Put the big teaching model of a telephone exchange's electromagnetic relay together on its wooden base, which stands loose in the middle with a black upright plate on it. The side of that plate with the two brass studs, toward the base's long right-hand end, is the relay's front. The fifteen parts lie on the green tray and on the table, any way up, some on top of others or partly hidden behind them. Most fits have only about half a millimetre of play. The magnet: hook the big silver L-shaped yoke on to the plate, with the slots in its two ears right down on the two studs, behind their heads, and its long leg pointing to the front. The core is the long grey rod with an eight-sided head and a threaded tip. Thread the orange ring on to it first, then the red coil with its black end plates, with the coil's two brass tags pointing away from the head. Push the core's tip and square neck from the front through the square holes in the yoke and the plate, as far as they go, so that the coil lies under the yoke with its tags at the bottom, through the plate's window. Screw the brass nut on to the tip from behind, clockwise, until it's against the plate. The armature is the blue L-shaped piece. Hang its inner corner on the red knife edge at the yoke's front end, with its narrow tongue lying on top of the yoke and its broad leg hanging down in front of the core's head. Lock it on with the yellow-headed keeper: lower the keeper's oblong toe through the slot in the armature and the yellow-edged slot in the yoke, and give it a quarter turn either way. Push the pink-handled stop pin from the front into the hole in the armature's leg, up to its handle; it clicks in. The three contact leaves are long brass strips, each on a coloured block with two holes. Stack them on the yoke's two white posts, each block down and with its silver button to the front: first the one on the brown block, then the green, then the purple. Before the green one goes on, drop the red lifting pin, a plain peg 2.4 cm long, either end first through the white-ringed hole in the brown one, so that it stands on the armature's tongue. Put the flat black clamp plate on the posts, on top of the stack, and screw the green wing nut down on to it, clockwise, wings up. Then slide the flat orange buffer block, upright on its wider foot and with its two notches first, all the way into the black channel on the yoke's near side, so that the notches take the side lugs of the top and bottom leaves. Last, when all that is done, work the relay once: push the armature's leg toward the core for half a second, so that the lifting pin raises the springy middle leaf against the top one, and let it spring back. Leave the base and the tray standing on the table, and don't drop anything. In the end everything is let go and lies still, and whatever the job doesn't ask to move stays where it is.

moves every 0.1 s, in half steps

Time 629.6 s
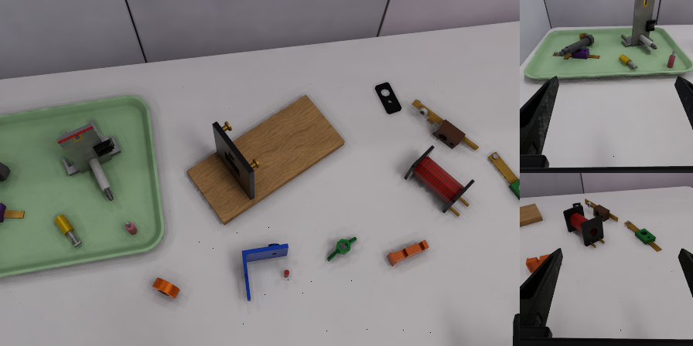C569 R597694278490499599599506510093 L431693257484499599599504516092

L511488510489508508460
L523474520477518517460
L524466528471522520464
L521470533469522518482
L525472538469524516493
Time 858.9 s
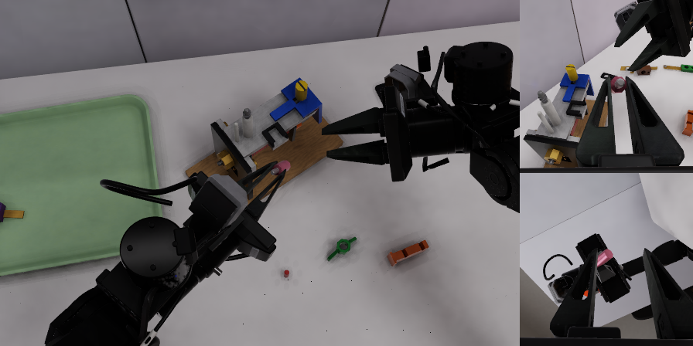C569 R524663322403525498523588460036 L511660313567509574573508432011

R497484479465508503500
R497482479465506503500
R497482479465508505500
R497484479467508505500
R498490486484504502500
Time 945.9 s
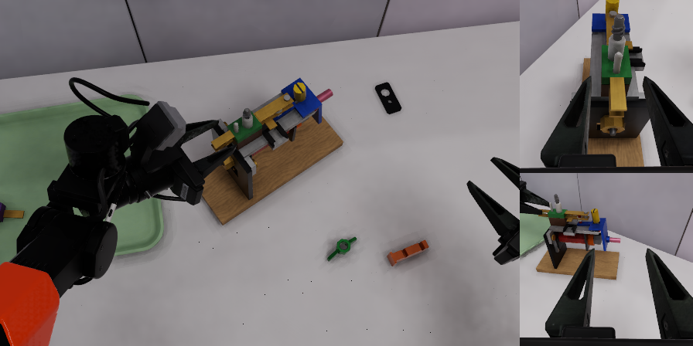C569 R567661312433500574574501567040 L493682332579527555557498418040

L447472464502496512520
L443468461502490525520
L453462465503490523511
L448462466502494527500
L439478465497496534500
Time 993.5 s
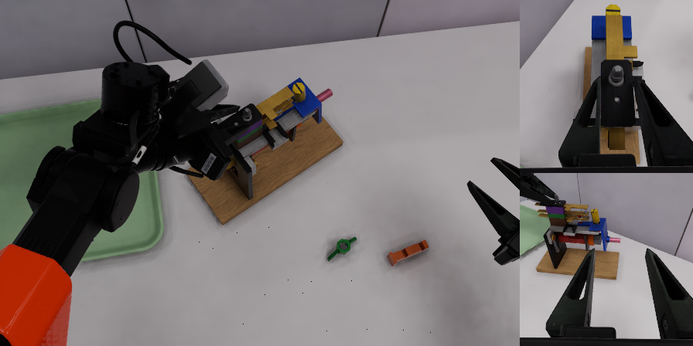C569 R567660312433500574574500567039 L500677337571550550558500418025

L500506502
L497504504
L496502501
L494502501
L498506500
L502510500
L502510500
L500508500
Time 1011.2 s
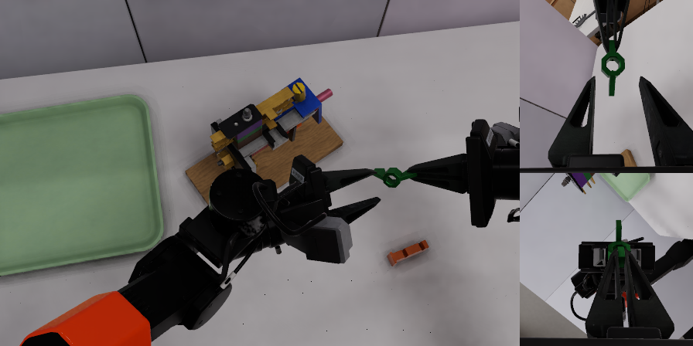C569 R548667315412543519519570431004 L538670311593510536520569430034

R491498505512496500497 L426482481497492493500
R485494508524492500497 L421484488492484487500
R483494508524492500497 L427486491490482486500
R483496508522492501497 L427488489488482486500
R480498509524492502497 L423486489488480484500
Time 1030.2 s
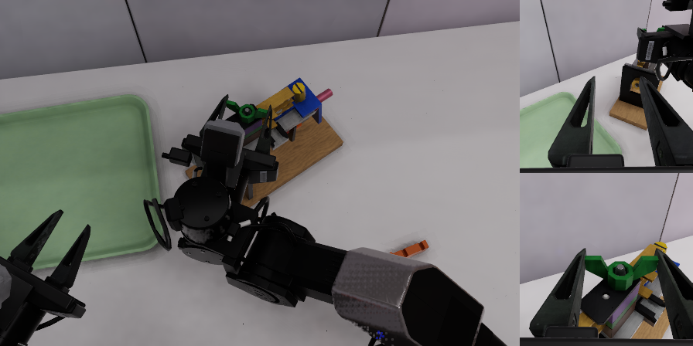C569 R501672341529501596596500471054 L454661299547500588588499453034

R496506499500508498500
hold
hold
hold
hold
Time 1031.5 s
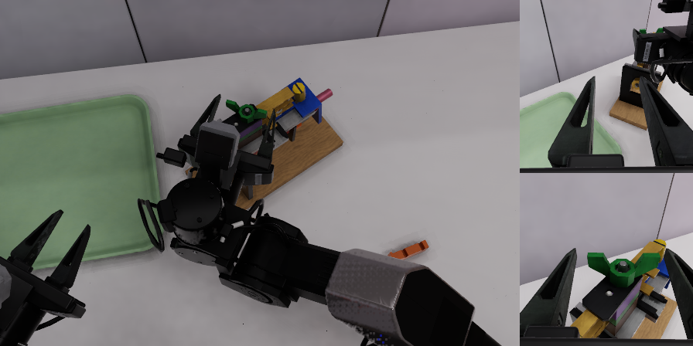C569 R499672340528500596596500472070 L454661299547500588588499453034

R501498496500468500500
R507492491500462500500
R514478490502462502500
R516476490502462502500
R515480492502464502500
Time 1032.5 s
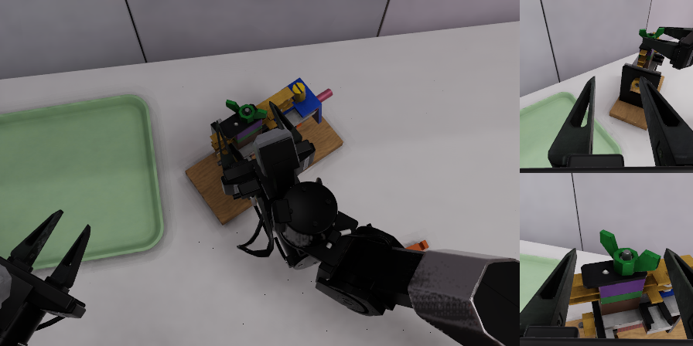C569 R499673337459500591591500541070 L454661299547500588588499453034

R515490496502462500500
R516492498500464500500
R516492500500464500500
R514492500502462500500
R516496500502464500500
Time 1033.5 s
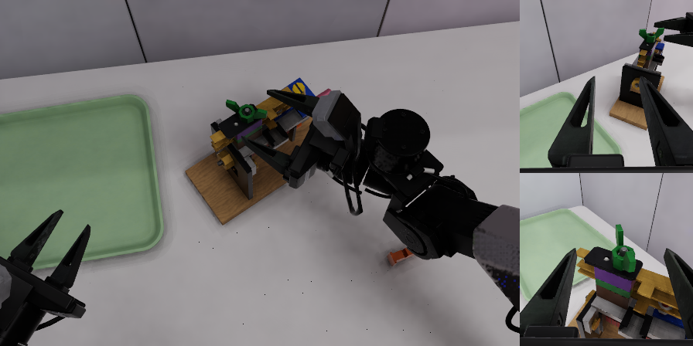C569 R503671336409499543543501591070 L454661299547500588588499453034

R504508513500462500500
R502510512500480498500
R500510512
R498506502
hold
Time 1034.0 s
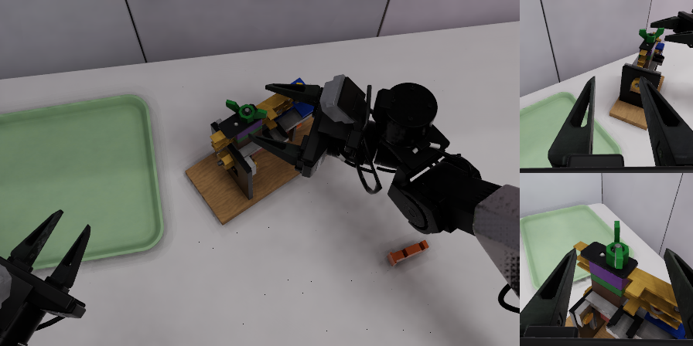C569 R504672338405500531531500595070 L454661299547500588588499453034

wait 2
R496498497
R497498495
R497498495500500500495
R500498498500500500495
R500498498500500500495
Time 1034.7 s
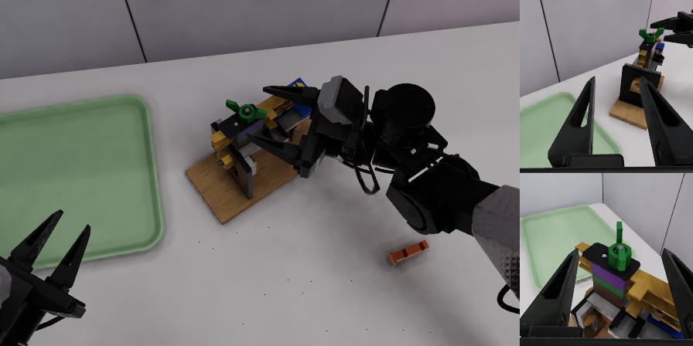C569 R503672337405500531531500595065 L454661299547500588588499453034

R500498498500500500495
R500500498500500500495
R500500500500500500495
R500500500500500500495
R500500500500500500495
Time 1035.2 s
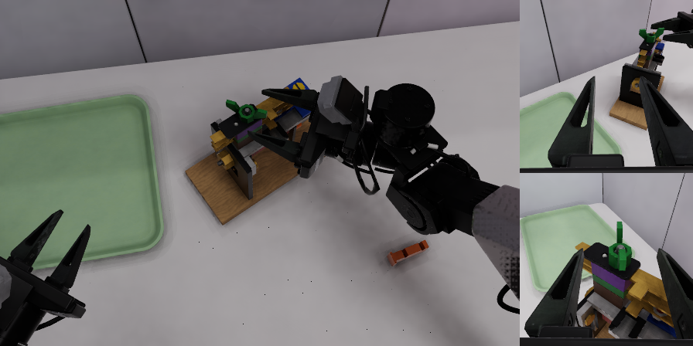C569 R503672337405500531531500595057 L454661299547500588588499453034

R500500500500500500495
R500500500500500500495
R500500500500500500495
R500500500500500500495
R500500500500500500495
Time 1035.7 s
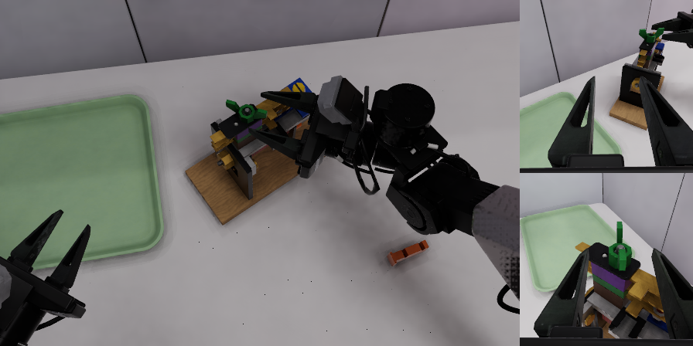C569 R503672337405500531531500595049 L454661299547500588588499453034

R500500500500500500495
R500500500500500500495
R500500500500500500495
R500500500500500500495
R500500500500500500495
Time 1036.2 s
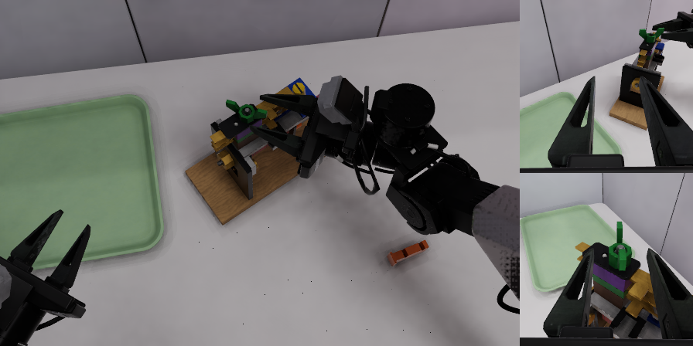C569 R503672337405500531531500595041 L454661299547500588588499453034

R500500500500500500495
R500500500500500500495
R500500500500500500495
R500500500500500500495
R500500500500500500495
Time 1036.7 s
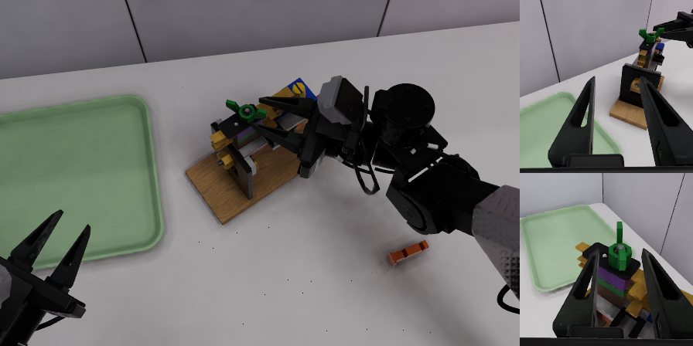C569 R503672337405500531531500595032 L454661299547500588588499453034

R500500500500500500495
R500500500500500500495
R500500500500500500495
R500500500500500500495
R500500500500500500495
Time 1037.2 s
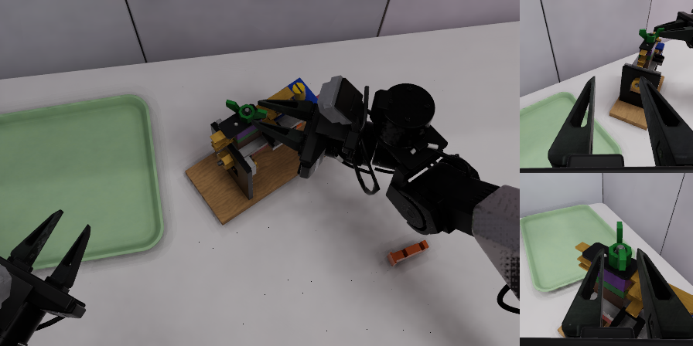C569 R503672337405500531531500595024 L454661299547500588588499453034

R500500500500500500495
R500500500500500500495
R500500500500500500495
R500500500500500500495
R500500500500500500495
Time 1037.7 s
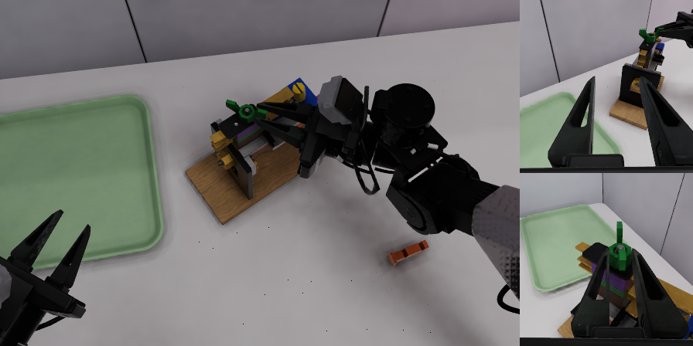C569 R503672337405500531531500595016 L454661299547500588588499453034

R500500500500500500495
R500500500500500500495
R500500500500500500495
R500500500500500500495
R500500500500500500495
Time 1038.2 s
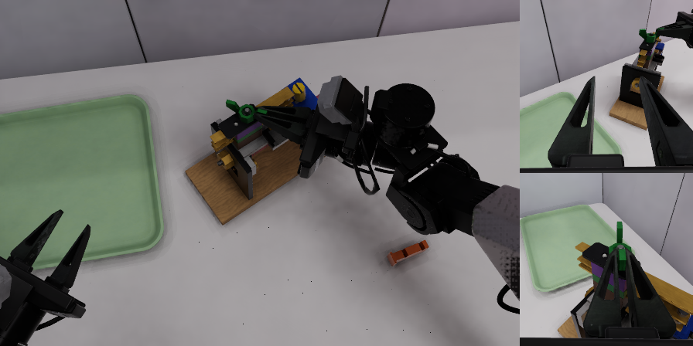C569 R503672337405500531531500595005 L454661299547500588588499453034

R500500500500500500495
hold
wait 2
R500500498500516500508
R499502496498534500500
R497500492498540500500
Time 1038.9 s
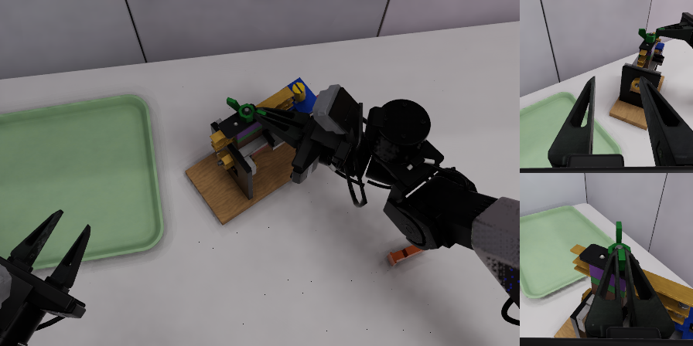C569 R503672337411501545545500589005 L454661299547500588588499453034

R499498492500540502500
R497498492500538502500
R497498492500538502500
R497498493500538502500
R495500495500538500500
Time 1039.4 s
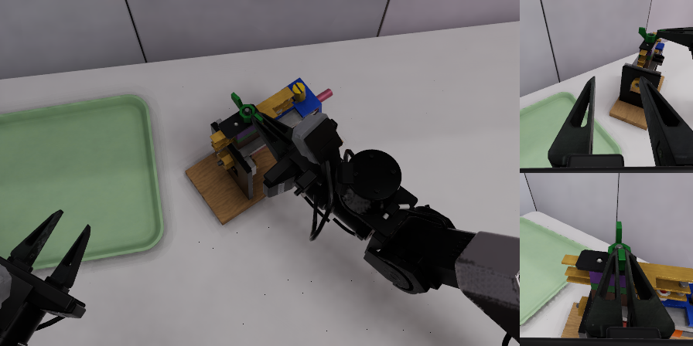C569 R502672336433500574574500567005 L454661299547500588588499453034

R495502495500538500500
R495502495500538502500
R492504497498538502500
R492504497498538500500
R492506497498538500500
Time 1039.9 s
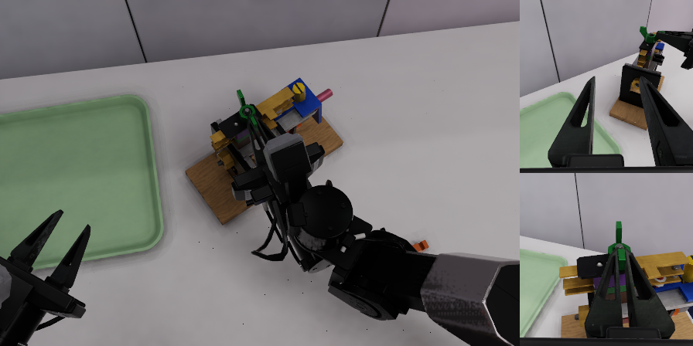C569 R501673336462500593593500538005 L454661299547500588588499453034

R492504497500540502500
R492504499500540500500
R490506499500540500500
R490506499500540500500
R490506499500540502500
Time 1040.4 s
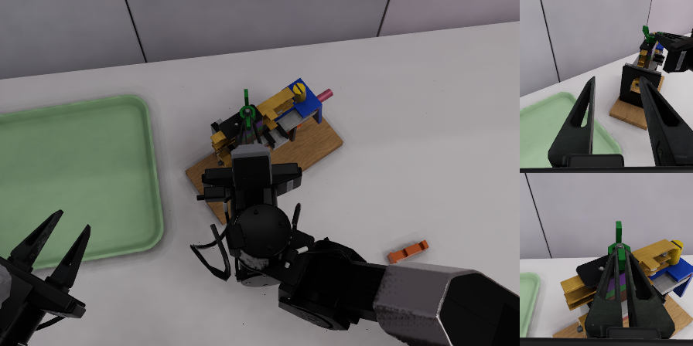C569 R500673335497500600600499503005 L454661299547500588588499453034

R490506501500540502500
R490506501500542500500
R492506499500526500500
R494506499500508502500
R496504497
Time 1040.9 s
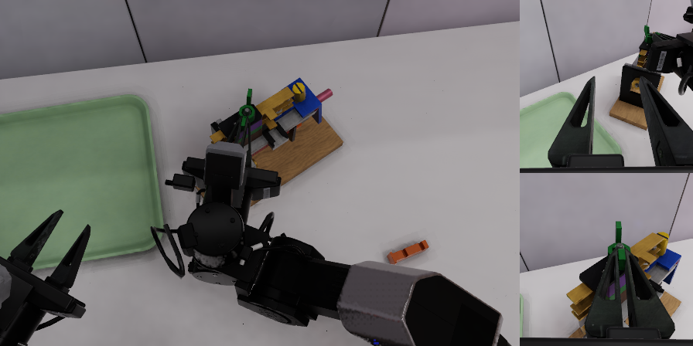C569 R499673335519500598598500481005 L454661299547500588588499453034

hold
hold
R496500499500514500500
R494500499500528500500
R494502499500522502500
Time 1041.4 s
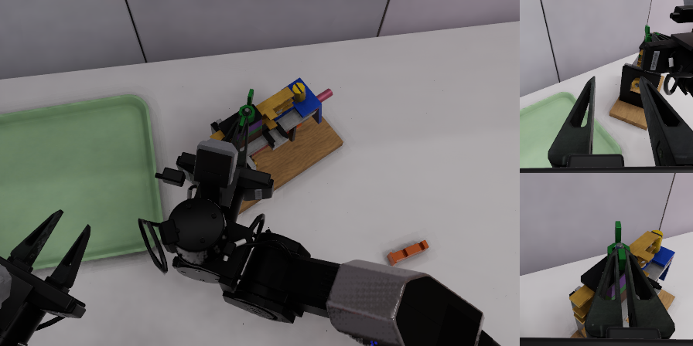C569 R499673336529500596596499471005 L454661299547500588588499453034

R494506499500508502500
R496504499
hold
hold
R498500498502498500520
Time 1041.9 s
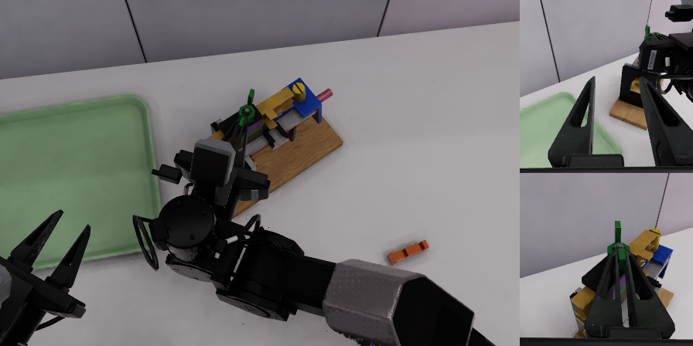C569 R499673335531500595595500469008 L454661299547500588588499453034

R498500498502498500520
R500502500500500500512
R503500505
R503498505
hold
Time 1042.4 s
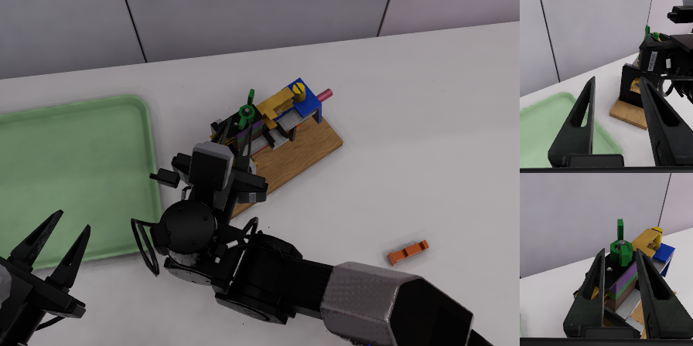C569 R498673335530500595595501470024 L454661299547500588588499453034

hold
R500500488498496498500 L526516502495504503512
R496500473500490498500 L552530504493508507512
R495494463500488500500 L573540501491516509507
R496490469500490502500 L555534500491514505500
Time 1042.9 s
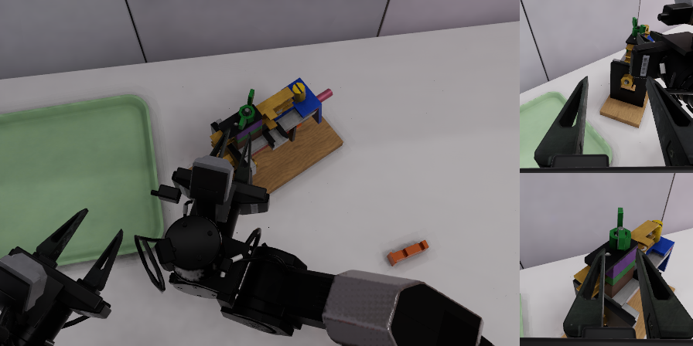C569 R497674331525500597597499475024 L463664299551504586586502449045

R498488471500492500500 L555534500493512505500
R499492467502490502500 L562536503493512507500
R496496461502488502500 L575542501491516509500
R496494471500492500500 L548530501493512505500
R522472489500494500500 L548528501495512505500
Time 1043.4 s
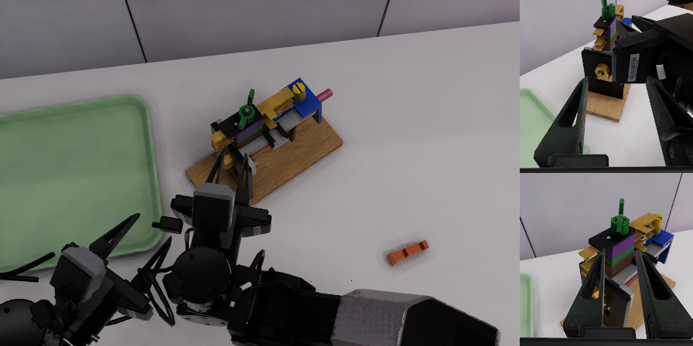C569 R497673324518500598598499482024 L475671299558510581581503442045

R547454499500492500500 L556530502495512507500
R563438501499494504500 L568538502493514507500
R553440500501496506500 L552530502493510505500
R551442495501494504500 L552530502493510505500
R557446494500490502500 L560532503493512507500
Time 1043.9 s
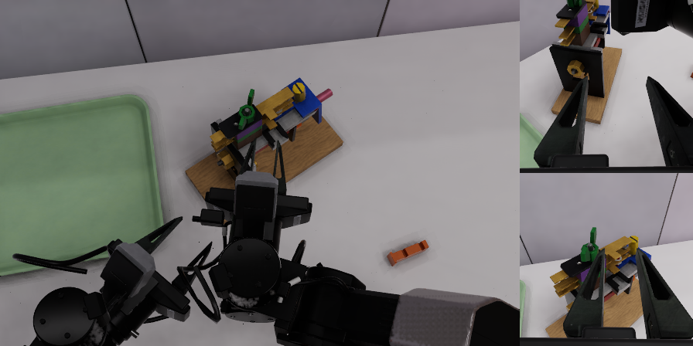C569 R507664324511501599599498489024 L487678299563517576576504435045

R568444494500488502500 L570538502493514509500
R555448494501494506500 L552532502495510507500
R560452493501492506500 L552532502495512507500
R564460491502486502500 L558534503493512507500
R578462491500484502500 L568540502493514507500
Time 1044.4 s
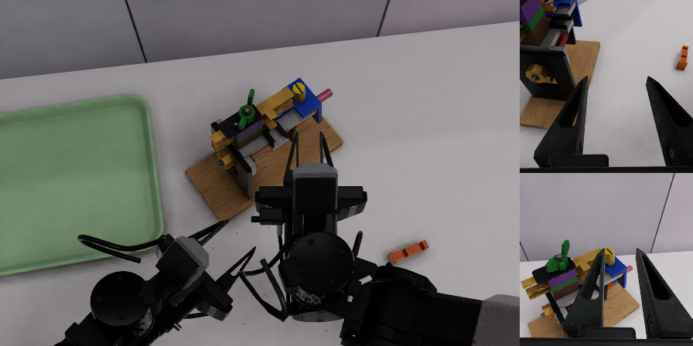C569 R520657323500502600600497500024 L501685300569523568569505428045

R562460491501490506500 L551534499493510507500
R567464488503488507500 L550534501493510507500
R569476486501480504500 L558532503495512507500
R585482486500480502500 L568540502493512509500
R567474486501488504500 L551536499493508507500
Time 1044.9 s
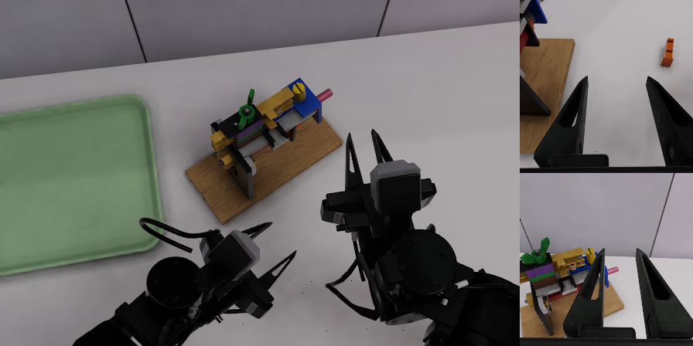C569 R535653321485502599599498515024 L513691300573530561563505422045

R569478484503488505500 L551536497493510507500
R571490484502480502500 L559538499493512507500
R586496482502478502500 L569540500493514509500
R567484484503486507500 L551536499495510507500
R569486482503486505500 L553534500495510507500
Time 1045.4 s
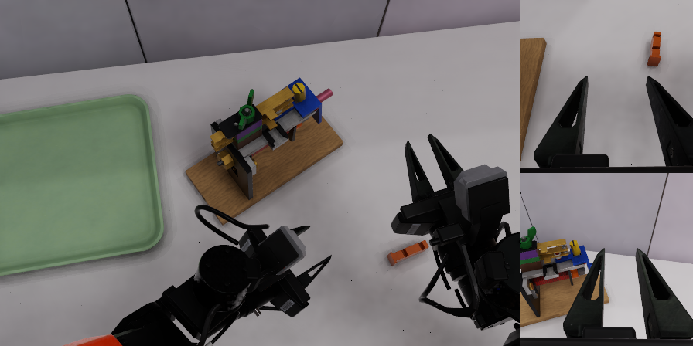C569 R549652318468502595595499532024 L525698301576536554557504418045

R569494482502478502500 L561538499493512509500
R586500482502480502500 L571542498493514509500
R563488485503490505500 L549536497495510507500
R557494484504490503500 L549536497495510507500
R551504481502478502500 L559538499493514507500
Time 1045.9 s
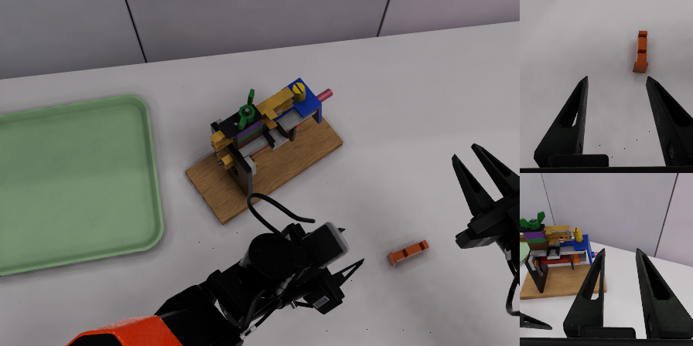C569 R562654315450502587587501550024 L538704301578542546549504413045

R565512487500482500500 L567540498493514507500
R546502491502490500500 L547538499495508507500
R521510495502492500500 L539532498495508507500
R499518494502488500500 L537526497495508505500
R498522500500490500500 L537520497497508504500
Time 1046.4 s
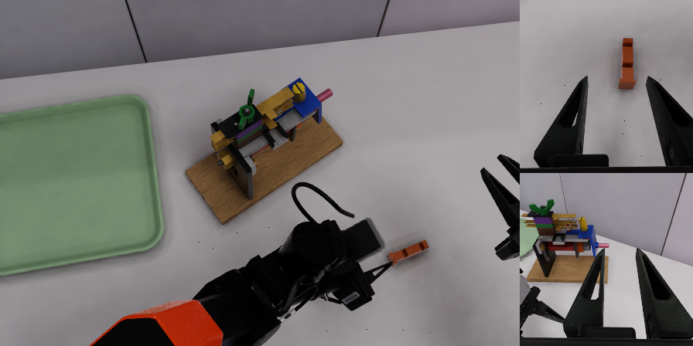C569 R568656313440500580580500560024 L548710301579547539543502410045

R496520499500490500500 L531522496497508504500
R498518502498494500500 L525520496497506504500
R498516502498496500500 L521516497497504504500
R498512502500494500500 L519514495
R500514502500494500500 L519512497498504502500
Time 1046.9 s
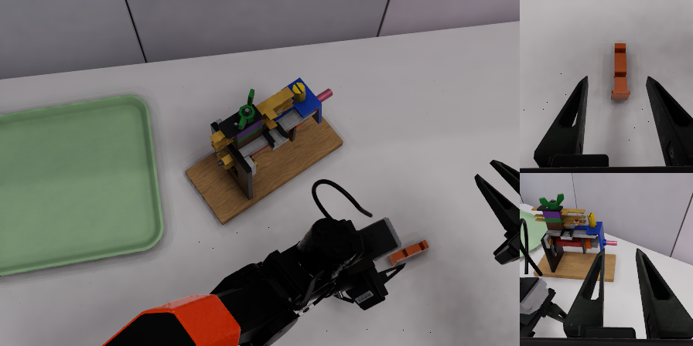C569 R568659312435499576576500565024 L553713301580549536540501408045

R500514502498496500500 L517512496497504504500
R498514502498496500500 L517512496
R498508502 L513508496
R500506502 L507508495
L503506496
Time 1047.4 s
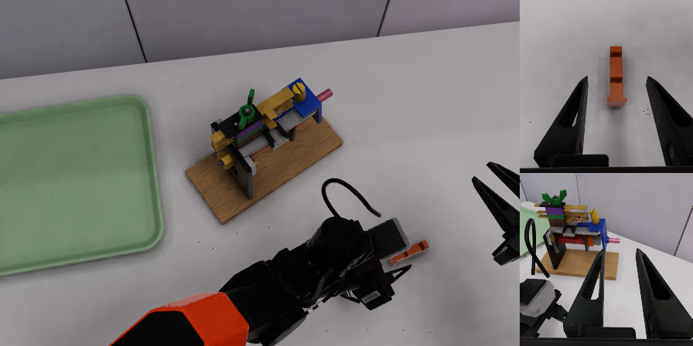C569 R567660312433500574574501567024 L555714301579550534539501408045

L503504496
L503502496
L503502496
L503502496
hold
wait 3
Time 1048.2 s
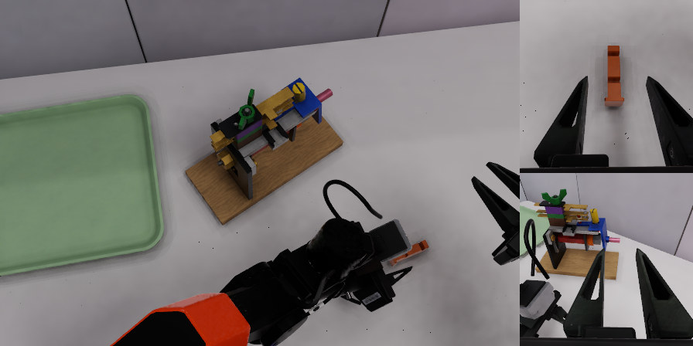C569 R567661312433500574574501567024 L556715301580550534539501408045

L517512509498502498489
L530522515496502497489
L530530515496500497493
L525532512
L521524509
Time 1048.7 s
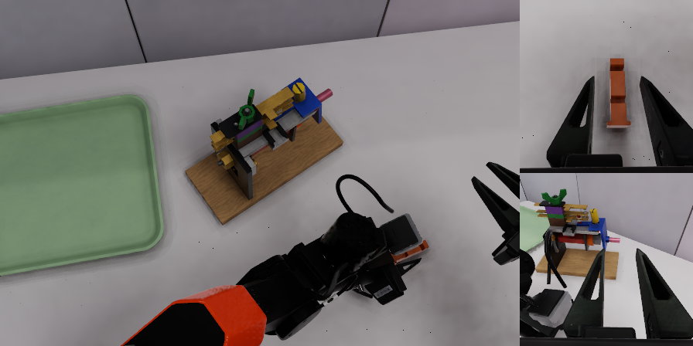C569 R567661312433500574574501567024 L561719304580549533538500407035

L519518509
L515512506
L512512504
L512510504
L514510504
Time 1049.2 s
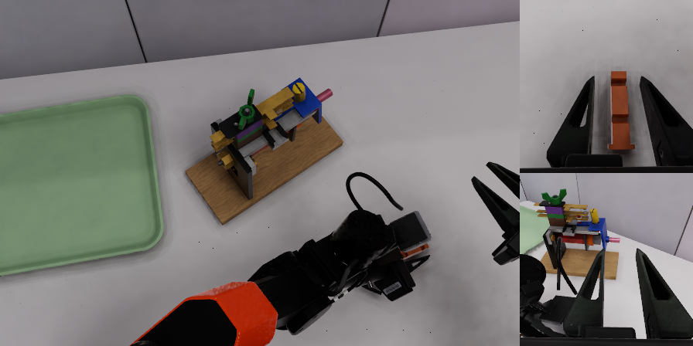C569 R567661312433500574574501567024 L565721305581549533538500407035

L513512506
L508510503
L502506500
L500502500
L502500500498498500465
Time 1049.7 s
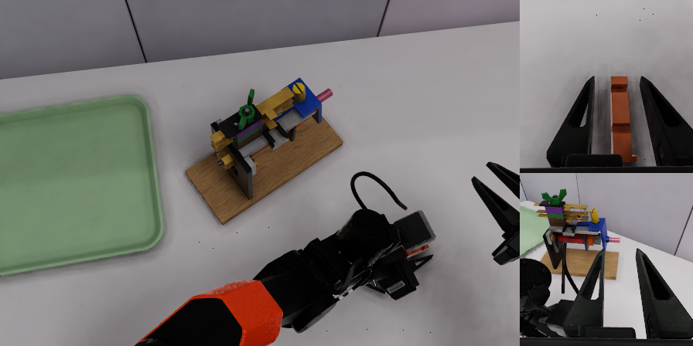C569 R567661312433500574574501567024 L566722306581549532538499407028

L500500500498498500465
L500500500498500500480
L500500500500500500490
L500500502500498500489
L500500502500498500489
hold
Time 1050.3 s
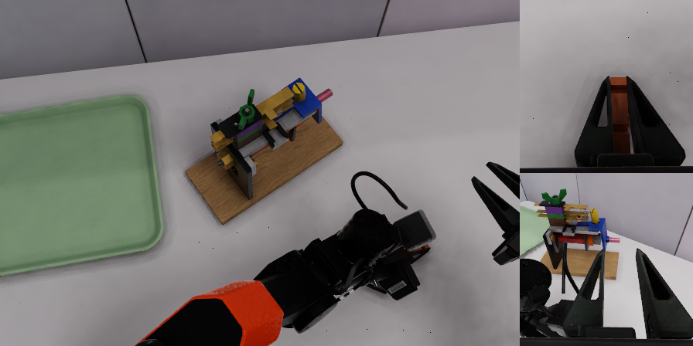C569 R567661312433500574574501567024 L566722305581549532538499408012

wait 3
L500470500
L500440498500502498490
L500438498
L489426506496496487490
L472428510488492482490
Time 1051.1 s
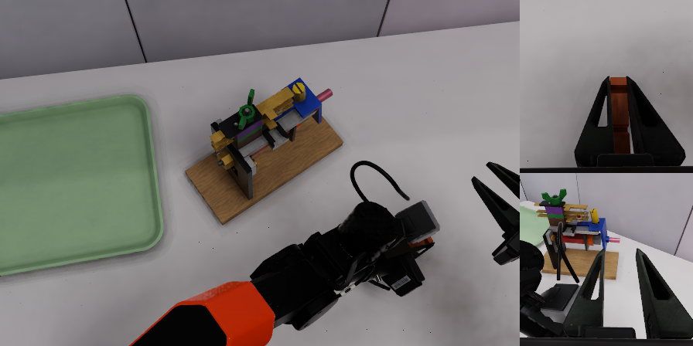C569 R567661312433500574574501567024 L565713305581548532540494408012

L472440512492494485490
R482498497487492508510 L463444515488492482490
R462498494475486517510 L456444512479490475490
R452496495473484520506 L445440514478488472490
R454500495471484518500 L443436516480488471490
